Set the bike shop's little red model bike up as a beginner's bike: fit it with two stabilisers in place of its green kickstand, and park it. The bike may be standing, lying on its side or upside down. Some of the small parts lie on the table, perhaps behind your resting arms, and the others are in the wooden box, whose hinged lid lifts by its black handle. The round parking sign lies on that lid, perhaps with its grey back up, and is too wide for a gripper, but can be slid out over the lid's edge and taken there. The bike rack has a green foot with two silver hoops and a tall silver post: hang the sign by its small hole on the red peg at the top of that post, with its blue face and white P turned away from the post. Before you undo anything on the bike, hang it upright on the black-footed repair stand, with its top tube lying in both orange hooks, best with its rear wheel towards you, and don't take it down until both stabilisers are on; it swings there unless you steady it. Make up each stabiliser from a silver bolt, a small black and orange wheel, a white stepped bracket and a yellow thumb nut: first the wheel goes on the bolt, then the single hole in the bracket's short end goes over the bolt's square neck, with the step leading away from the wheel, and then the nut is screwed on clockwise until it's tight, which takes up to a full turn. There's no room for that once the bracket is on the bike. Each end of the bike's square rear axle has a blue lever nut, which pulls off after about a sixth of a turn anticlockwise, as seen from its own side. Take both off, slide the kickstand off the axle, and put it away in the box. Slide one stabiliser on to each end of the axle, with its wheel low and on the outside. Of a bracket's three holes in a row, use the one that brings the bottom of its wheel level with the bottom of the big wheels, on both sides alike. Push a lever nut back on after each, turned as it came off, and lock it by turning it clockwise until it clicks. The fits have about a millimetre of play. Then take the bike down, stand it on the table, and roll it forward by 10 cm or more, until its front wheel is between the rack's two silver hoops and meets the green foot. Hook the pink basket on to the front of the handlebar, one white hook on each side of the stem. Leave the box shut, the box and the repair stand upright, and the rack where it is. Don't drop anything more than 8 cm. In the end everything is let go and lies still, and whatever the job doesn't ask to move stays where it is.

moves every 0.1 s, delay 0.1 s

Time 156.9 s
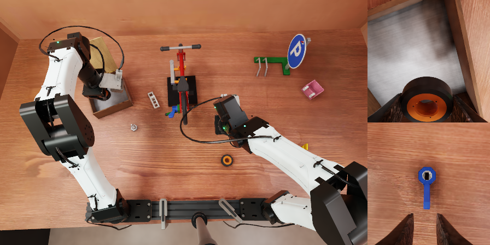C572 R537682316498587548600499506022 L425674339500600500503500400043

L555485446504516501500
L554492444503516501500
L545499452502514501500
L540504457501513500500
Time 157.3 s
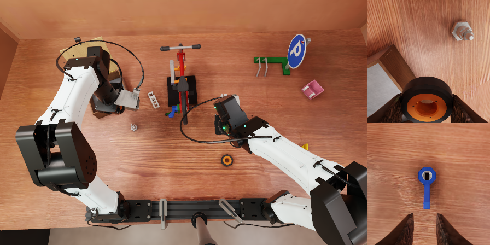C572 R537682316498587548600499506022 L443674320500600499486500401043

L524510473501508500500
L511514483501504500500
L502506495
L501498498
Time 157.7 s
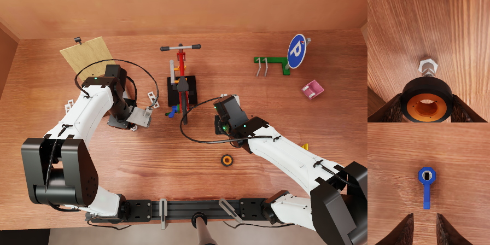C572 R537682316498587548600499506022 L449680311500600497479497402043

L501492503504500501500
L501492503504500501500
L501492503504500501500
L501491503504501501500
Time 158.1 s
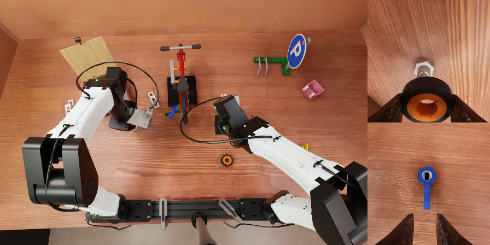C572 R537682316498587548600499506022 L449681311500600497480497402043

L501492502503501501500
L500494502
L499498501
L498499501
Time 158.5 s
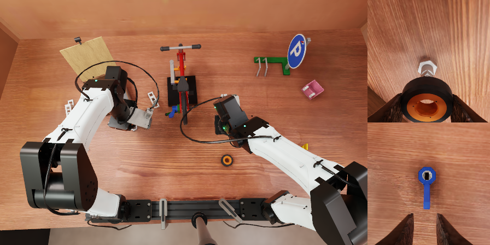C572 R537682316498587548600499506022 L450679312500600500479500402043

hold
hold
hold
hold
hold
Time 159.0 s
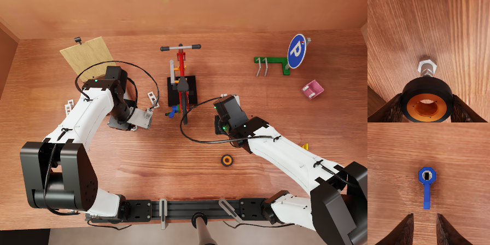C572 R537682316498587548600499506022 L449679312500600500479500402043

hold
L499503501
L498508501501500502500
L499510501
L500513497500500501500
L501511495
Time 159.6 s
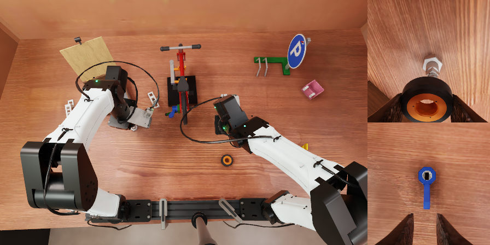C572 R537682316498587548600499506022 L449680314498600503479502402043

L501509494
L501507496
L501507496
L500506496
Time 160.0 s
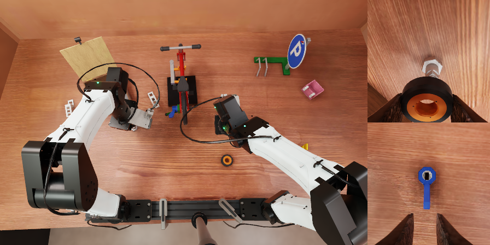C572 R537682316498587548600499506022 L449681313498600503478502402043

L500505496
L500504498
L500503499
L500503499
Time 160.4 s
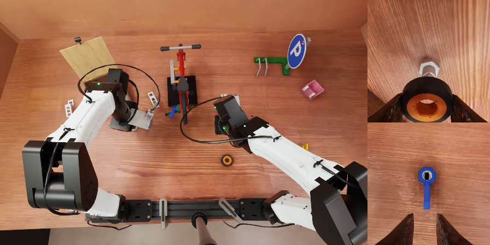C572 R537682316498587548600499506022 L449681312498600502479502402043

L500502499
L500502499
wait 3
L500504500
L500507500
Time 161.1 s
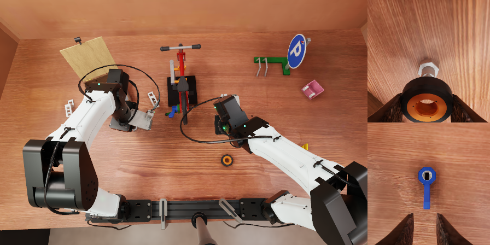C572 R537682316498587548600499506022 L449682312498600502479501402043

L500511500
L500513499
L500514499
L500514499
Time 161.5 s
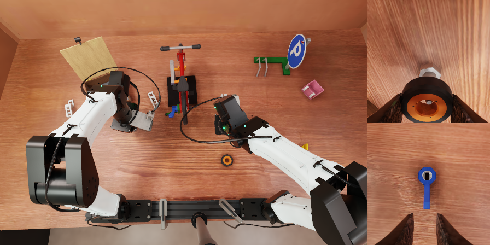C572 R537682316498587548600499506022 L449686312498600502479501402043

L500514499
L500514499
L500509499
L500505499
